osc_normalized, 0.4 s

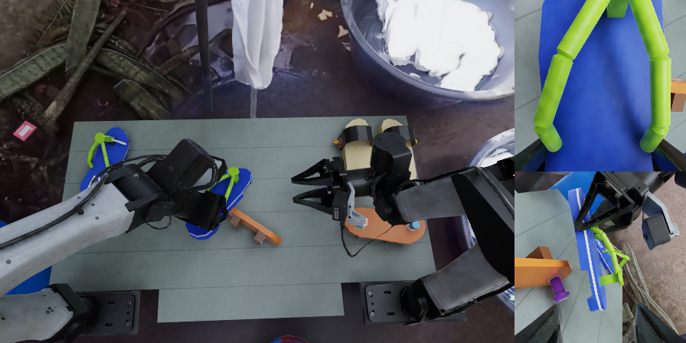R 225 -103 235, -7 99 -12, 61 13 78, 47. L 196 80 205, 4 -37 -93, -41 -86 32, 60. Camera 55 3 883, 31 -3 -95, -3 -100 2

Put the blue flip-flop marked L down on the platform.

[0.002, 0.002, 0.001, 0.002, -0.006, 0.002, 0.01, -0.018, 0.277, -0.131, 0.103, -0.164, 0.225, 0.61]
